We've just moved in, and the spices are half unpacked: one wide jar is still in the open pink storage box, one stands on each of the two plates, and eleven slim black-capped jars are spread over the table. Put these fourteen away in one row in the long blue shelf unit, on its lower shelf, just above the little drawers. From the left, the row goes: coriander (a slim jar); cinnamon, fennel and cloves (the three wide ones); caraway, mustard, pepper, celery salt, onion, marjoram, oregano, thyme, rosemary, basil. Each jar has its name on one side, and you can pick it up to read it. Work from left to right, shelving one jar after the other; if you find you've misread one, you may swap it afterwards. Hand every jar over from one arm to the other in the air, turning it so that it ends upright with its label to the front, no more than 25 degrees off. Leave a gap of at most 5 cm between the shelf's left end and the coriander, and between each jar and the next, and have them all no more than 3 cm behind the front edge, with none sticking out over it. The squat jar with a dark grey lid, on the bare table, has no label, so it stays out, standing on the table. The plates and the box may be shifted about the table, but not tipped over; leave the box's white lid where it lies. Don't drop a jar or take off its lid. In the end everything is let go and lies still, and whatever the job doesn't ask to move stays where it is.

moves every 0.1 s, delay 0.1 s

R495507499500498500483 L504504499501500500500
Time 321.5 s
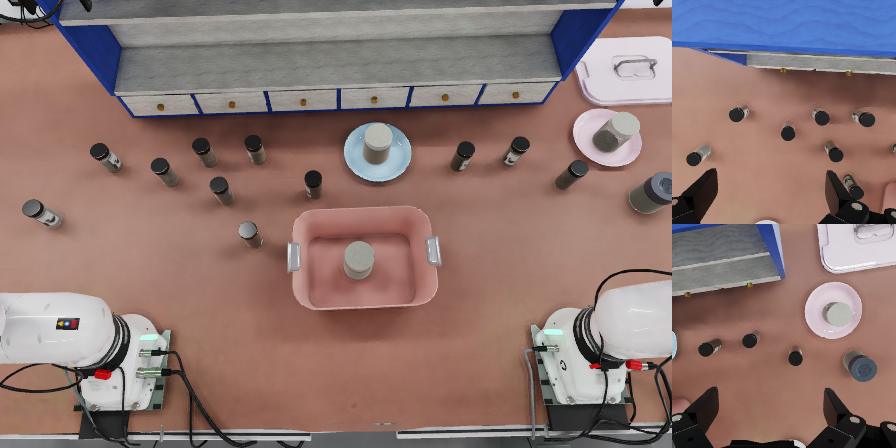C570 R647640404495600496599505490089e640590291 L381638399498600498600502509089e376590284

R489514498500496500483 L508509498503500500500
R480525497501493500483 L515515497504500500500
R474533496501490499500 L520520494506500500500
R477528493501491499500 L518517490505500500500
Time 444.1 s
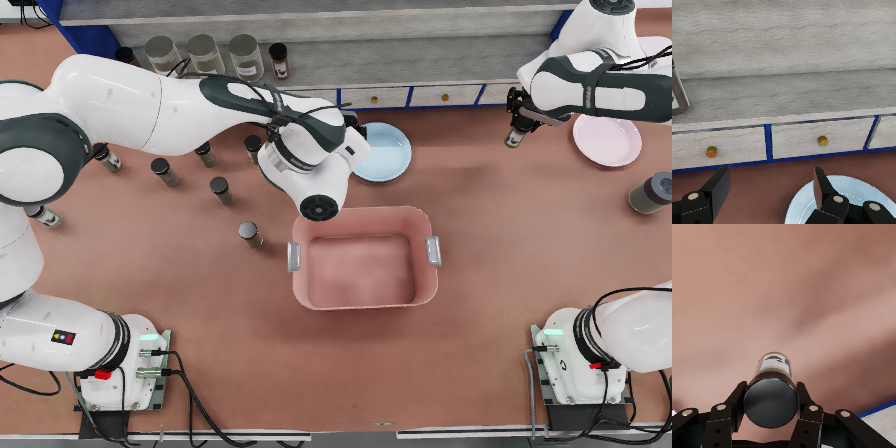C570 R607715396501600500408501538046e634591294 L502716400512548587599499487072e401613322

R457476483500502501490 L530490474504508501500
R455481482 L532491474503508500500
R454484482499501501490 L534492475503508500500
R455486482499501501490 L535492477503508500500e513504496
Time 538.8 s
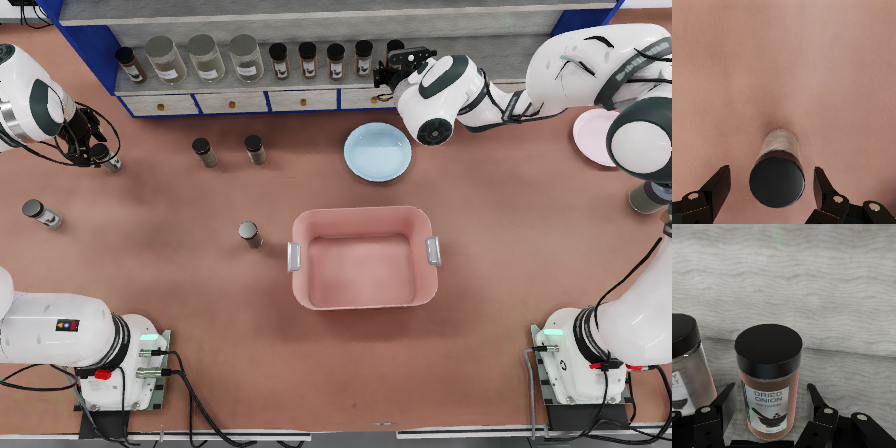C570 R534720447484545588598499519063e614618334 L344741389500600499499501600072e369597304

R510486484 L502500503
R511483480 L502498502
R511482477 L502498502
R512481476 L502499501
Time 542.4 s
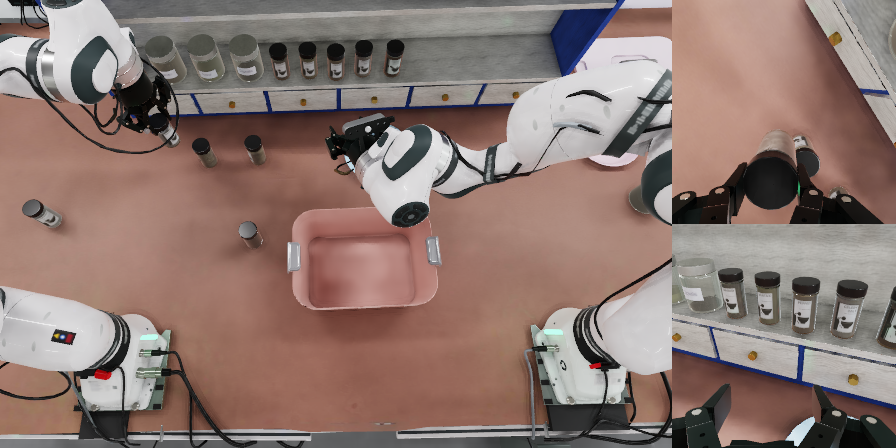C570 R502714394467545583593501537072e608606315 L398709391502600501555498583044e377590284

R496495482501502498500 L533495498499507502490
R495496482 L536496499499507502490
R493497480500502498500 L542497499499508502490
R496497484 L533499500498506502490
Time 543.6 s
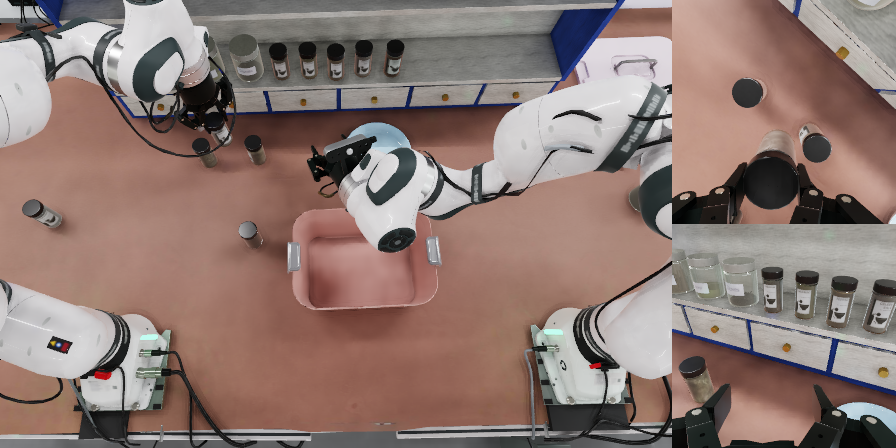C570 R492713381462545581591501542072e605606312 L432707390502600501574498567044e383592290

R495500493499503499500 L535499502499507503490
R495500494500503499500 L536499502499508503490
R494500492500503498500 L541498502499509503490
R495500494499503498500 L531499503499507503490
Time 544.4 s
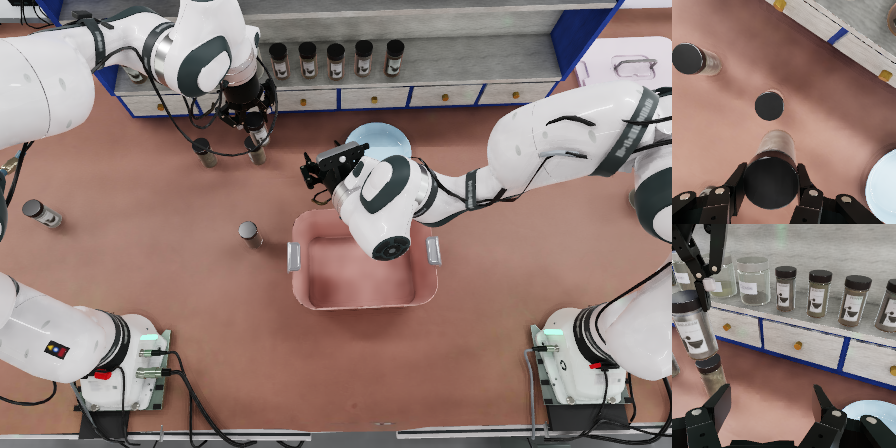C570 R489713377461545581590501543072e603607312 L455706389504600500584497554044e390595297

R503501501499504499500 L532500505500508504490
R502500500500503499500 L533500506501509504490
L538499506501510504490
L529500505501508504490
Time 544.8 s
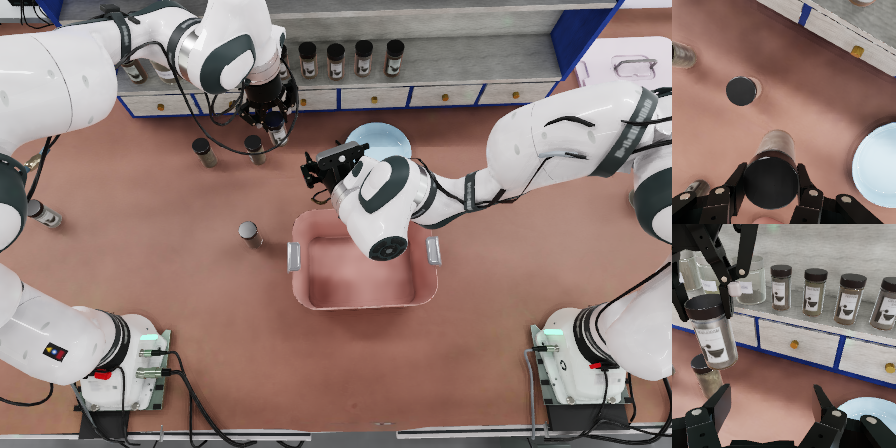C570 R489713378464545581591500541072e603607312 L466705390504600499588497547044e393597301

L527500505501508504490
L524500505501507504490
L522500505501507505490
L521500505501506505490
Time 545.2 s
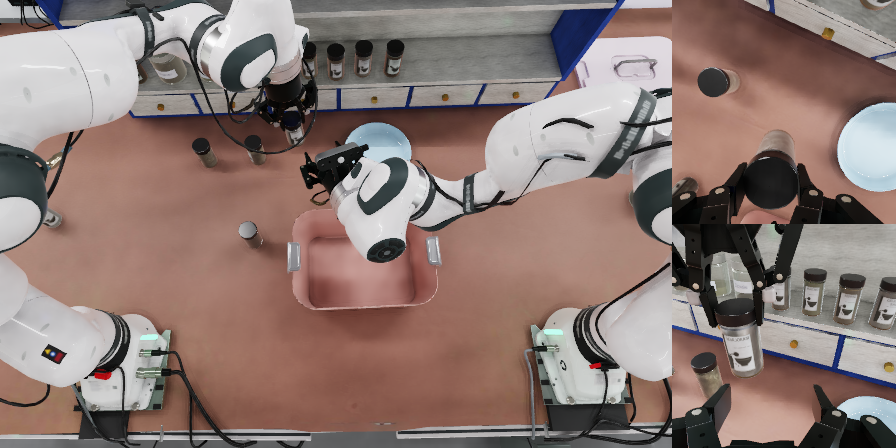C570 R489713377464545582592500540072e603607312 L475705390504600499591497542044e397600304

L515500505501505504490
L512501506501504504490
L509501506502504504490
L508500505502504504490
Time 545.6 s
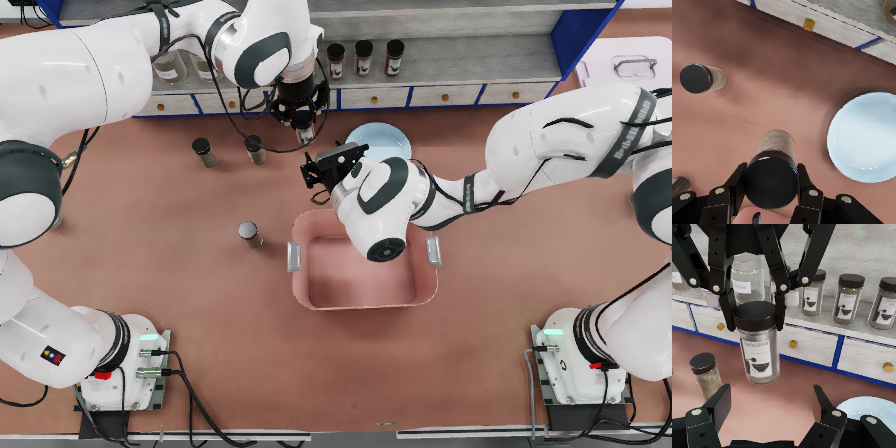C570 R490713378464545582592500540072e603607312 L480705390504600499592497538044e399602307

L508500504502504504490
L508500503501504505490
L507500503501503505490
L507501504502503504490
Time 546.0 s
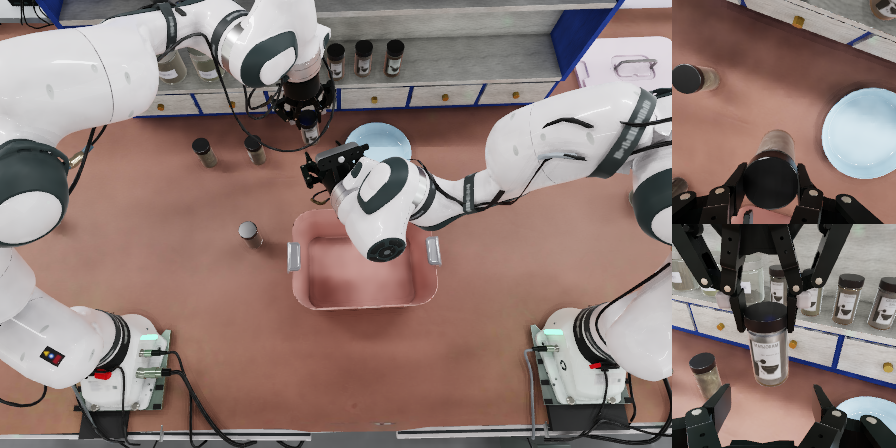C570 R490713378464545582592500540072e603607312 L482704390504600498593497536044e400603308

L504502504502502504490
L501502504502502504490
L499501504502502504490
L498501504502501504490
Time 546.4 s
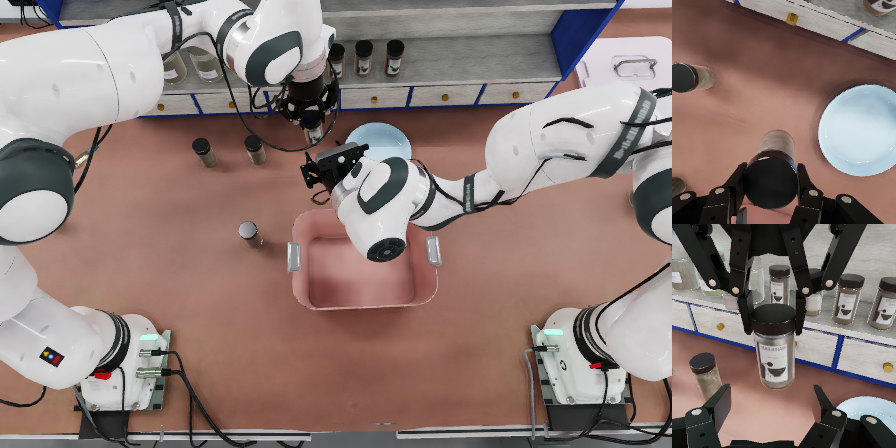C570 R490713378464545582592500540072e603607312 L484705390504600498594497535044e401603308

L498501504502501504490
L498501504502501504490
L499501503501501504490
L500501502
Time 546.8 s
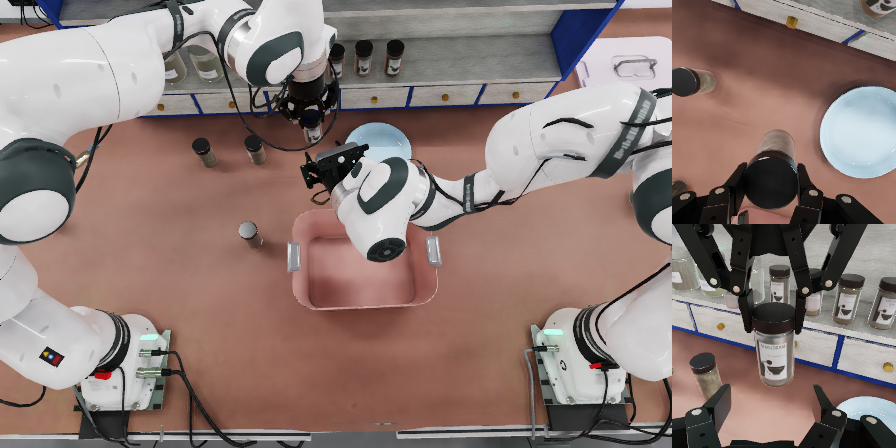C570 R489713378464545582592500540072e603607312 L484705391501600499594499533044e402604309

hold
L499500502
L498500501
L498499500
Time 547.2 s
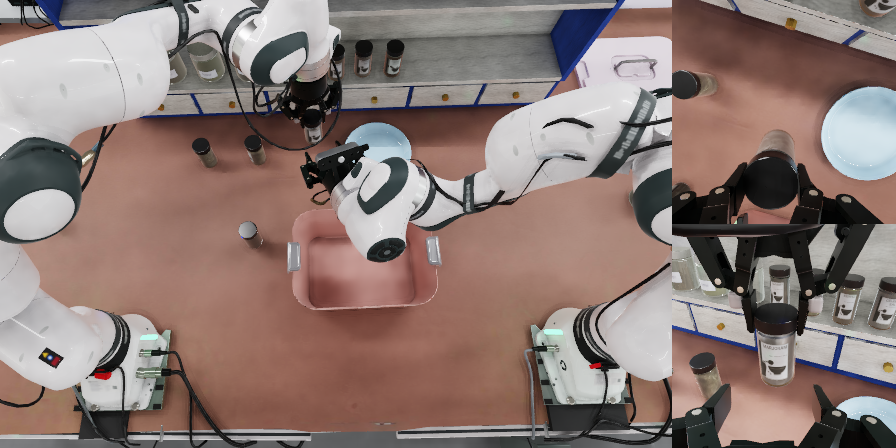C570 R490713378464545582592500540072e603607312 L484705391500600499594500533044e403605309

hold
hold
hold
hold
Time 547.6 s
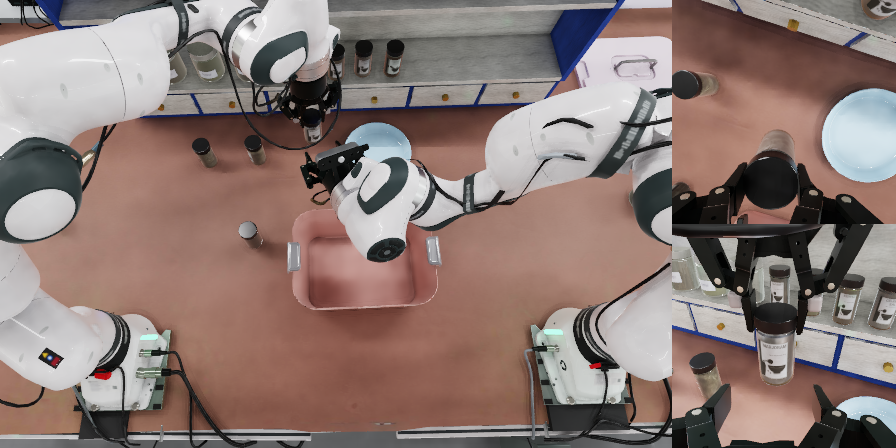C570 R489713378464545582592500540072e603607312 L484705391500600499594500534044e403605309

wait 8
R496501509
R493502518
R490505526
R486508531
R485511530
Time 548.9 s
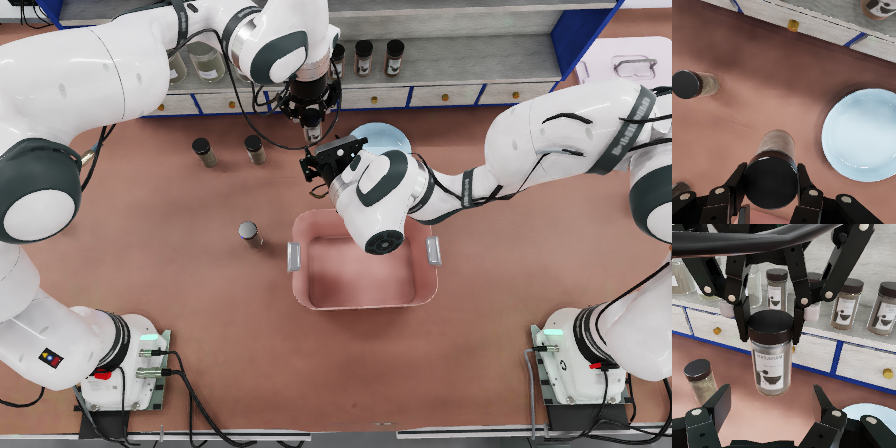C570 R489712383465545582592500539072e602608314 L484704391500600500594500534044e402604309

R484511528
R485510523
R487508519
R489506514
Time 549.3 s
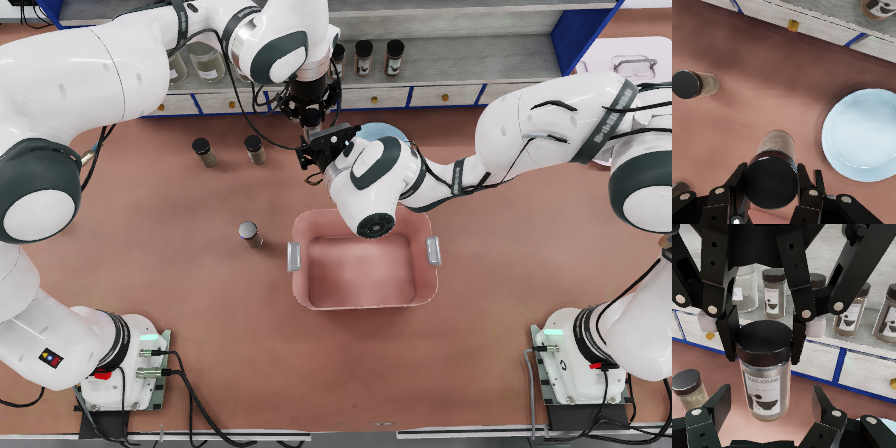C570 R486714390465546582592500539072e600612318 L484704391500600500594500534044e402604309

R491504511
R493503507
R494503505
R495503503
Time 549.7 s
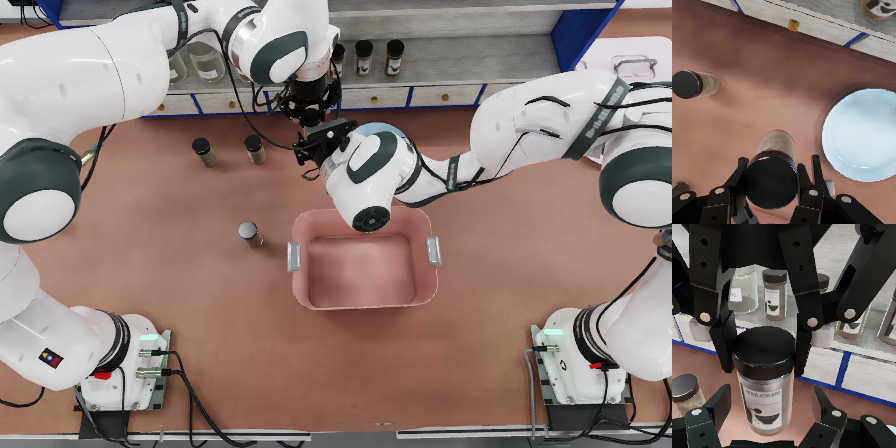C570 R484715392465546582592500539072e599614319 L484705391500600499594501534044e402604309

R496503502
R496502502
R496502502
R497502502
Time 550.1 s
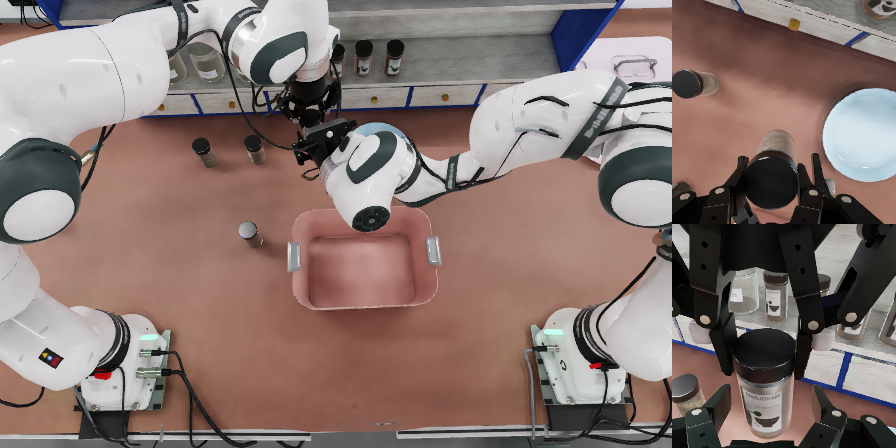C570 R484715393465545582592500540072e599614320 L484705391499600499594501534044e402604309

R498502502
R499502501499500500460
R500500501499501500460
R501499500499501500460
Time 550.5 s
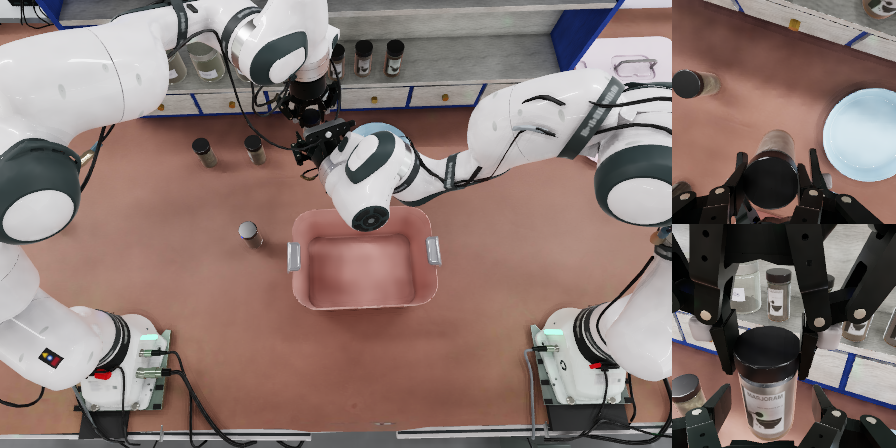C570 R483716393464545582592500540056e599615320 L483705391499600499594501534044e402604309

R501499500499501500460
R502500499499501500460
R502500499499501500460
R502500499500501500460
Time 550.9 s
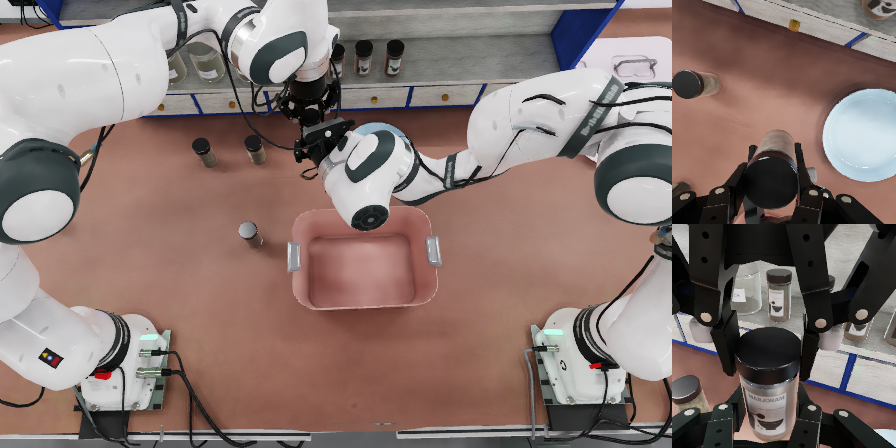C570 R483715393464545582592500540044e599615321 L483704391500600500594501534044e402604309

R502500499
R502500499
R502500500
R502500500
R502500500 L501501500500500500519
R502500500 L501501500500500500519
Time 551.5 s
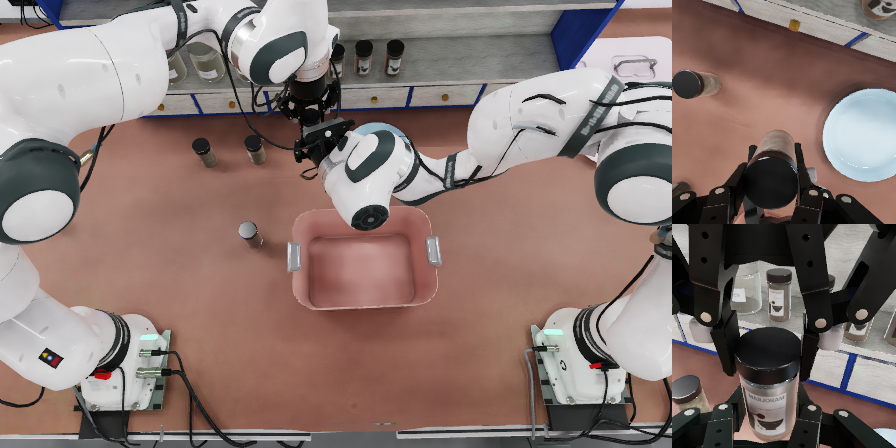C570 R483715393464545581592500540044e599615321 L483704391500600500594501534044e402604309

R502500500 L501501500500500500519
R502500500 L501501501500500499512
R502500499
R502501499
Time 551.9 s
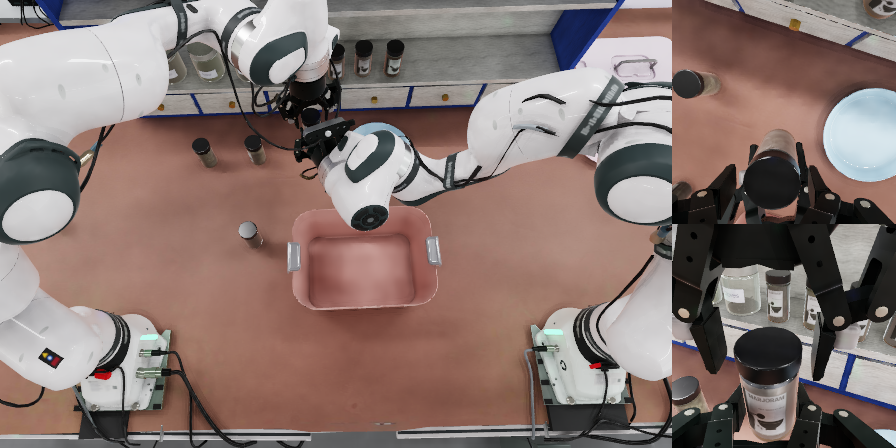C570 R483715393465545582592500540044e599615321 L483705391500600500594501534063e402604309

R501501498
R501501498
hold
hold
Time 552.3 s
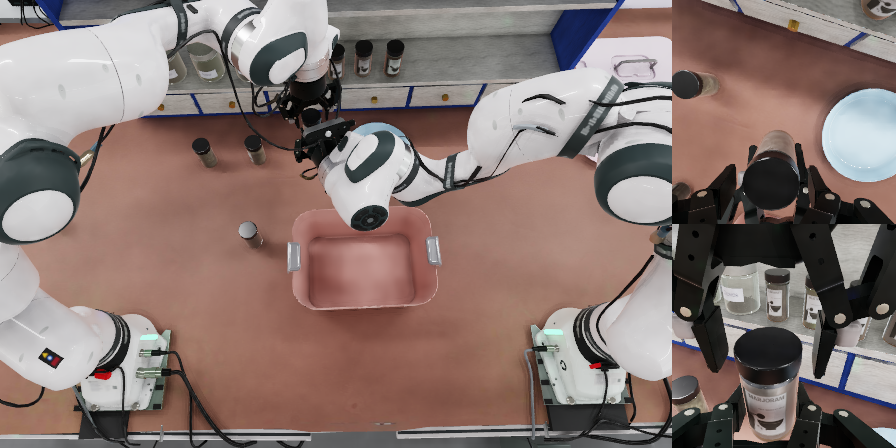C570 R483715393465545582592500539044e599615321 L484705391500600500594500534063e402604309

hold
L500492500
L500484500
L498474500500501500500
L495466499500503500500
R508498504 L486473499499510501509
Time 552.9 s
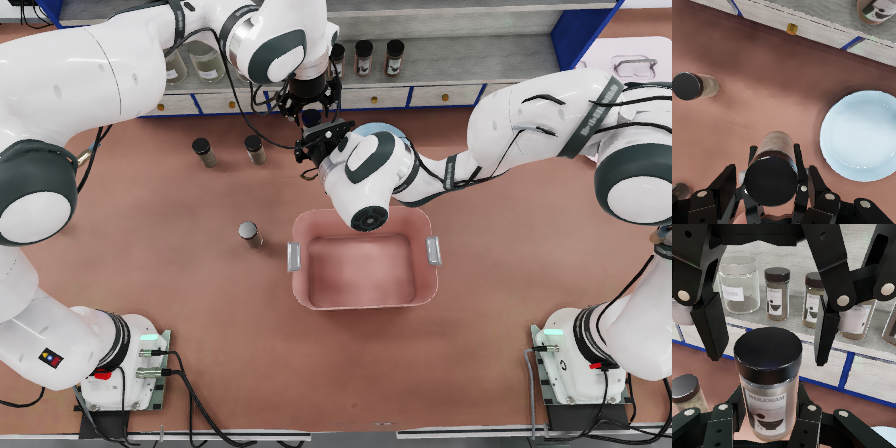C570 R483716393465546582592500539044e599615321 L483701392500600501594499534063e401603308

R515498508500501500490 L477483499498517501509
R529498514500502500490 L471496499498522501508
R540496520500503500490 L468506498497523501500
R537494517 L475508495498518500500
